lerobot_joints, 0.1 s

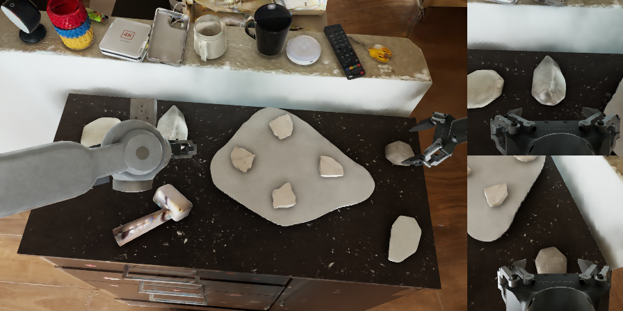R joints -153 -18 105 79 40 -18 -64, 510 -391 41, 21 46 -86, 91 -41 1, 88. L joints 136 39 -88 -118 -149 14 -60, 508 161 72, 50 -2 -87, -5 -100 -1, 102. Camera 81 24 862, 45 -1 -89, -3 -100 0
{"right_j1.pos": -152.8, "right_j2.pos": -18.2, "right_j3.pos": 104.6, "right_j4.pos": 78.5, "right_j5.pos": 39.6, "right_j6.pos": -17.8, "right_j7.pos": -64.5, "right_grip.pos": 87, "left_j1.pos": 135.7, "left_j2.pos": 39.2, "left_j3.pos": -88.5, "left_j4.pos": -117.6, "left_j5.pos": -148.6, "left_j6.pos": 14.0, "left_j7.pos": -59.6, "left_grip.pos": 100}

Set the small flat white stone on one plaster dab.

{"right_j1.pos": -154.5, "right_j2.pos": -19.1, "right_j3.pos": 104.0, "right_j4.pos": 77.9, "right_j5.pos": 39.9, "right_j6.pos": -16.7, "right_j7.pos": -62.8, "right_grip.pos": 86, "left_j1.pos": 135.7, "left_j2.pos": 39.2, "left_j3.pos": -88.5, "left_j4.pos": -117.6, "left_j5.pos": -148.6, "left_j6.pos": 14.0, "left_j7.pos": -59.6, "left_grip.pos": 100}
